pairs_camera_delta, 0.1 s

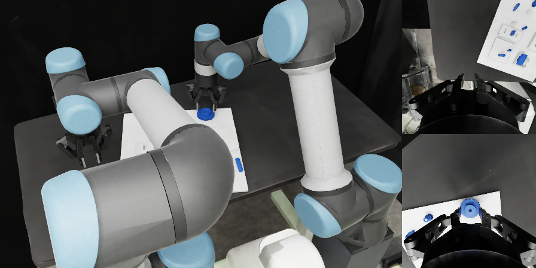R 17 -96 1464, -1 73 68, 99 9 -9, 46. L -279 61 1057, 0 73 68, 91 -28 30, 27. Camera 974, 0 -73 -68

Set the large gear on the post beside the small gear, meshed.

R: position x=+1 y=+4 z=+2 rotation rx=-0.1 ry=+0.0 rz=-0.1 grip=+1 | L: grip=+1
